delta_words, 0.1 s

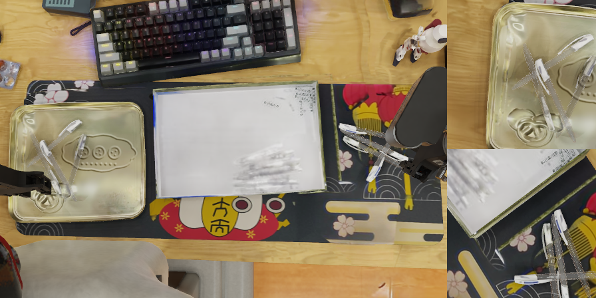R 280 624 48, -2 100 -3, 52 3 85, 26. L -330 605 -5, 4 98 -17, 99 -2 13, 27. Camera 714, -4 99 10, 100 4 0

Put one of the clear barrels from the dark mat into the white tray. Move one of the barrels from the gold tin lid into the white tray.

R left 3 down 13 away 17 ccw 9 close 1 L right 3 down 10 away 2 ccw 6
